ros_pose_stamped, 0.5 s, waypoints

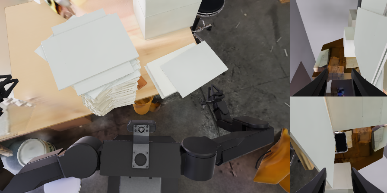R 423 -410 94, 96 27 -8, 12 -14 98, 36. L 256 481 565, 56 -83 0, 0 0 -100, 34. Camera 0 -14 1223, 30 1 -95, 3 -100 0
right_pose: {position: {x: 0.4234, y: -0.4100, z: 0.0939}, orientation: {x: 0.490, y: 0.546, z: 0.574, w: 0.364}}
right_gripper: {position: 0.0357}
left_pose: {position: {x: 0.2562, y: 0.4805, z: 0.5650}, orientation: {x: -0.205, y: 0.677, z: -0.676, w: 0.206}}
left_gripper: {position: 0.0344}

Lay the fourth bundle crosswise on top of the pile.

right_pose: {position: {x: 0.4327, y: -0.4123, z: 0.0293}, orientation: {x: 0.407, y: 0.577, z: 0.579, w: 0.408}}
right_gripper: {position: 0.0370}
left_pose: {position: {x: 0.2562, y: 0.4803, z: 0.5647}, orientation: {x: -0.205, y: 0.677, z: -0.676, w: 0.205}}
left_gripper: {position: 0.0351}
